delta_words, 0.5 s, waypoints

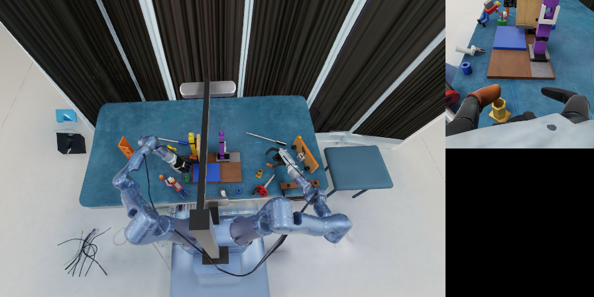R 231 1131 544, -92 39 3, 0 -7 100, 50, tips 1 96 120, -9 137 137, -13 79 74, -29 85 66, -47 88 59. L -152 1145 551, 96 0 29, 0 100 0, 36, tips -1 99 116, 14 133 135, 23 76 91, 36 82 76, 55 87 71. Camera 1265, -1 88 48, 100 1 0

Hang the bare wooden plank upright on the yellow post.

R right 0 open 6t500500500i500499500r500500500 L left 2 down 9 near 1 tipaway 0 close 36t500500500i500500500
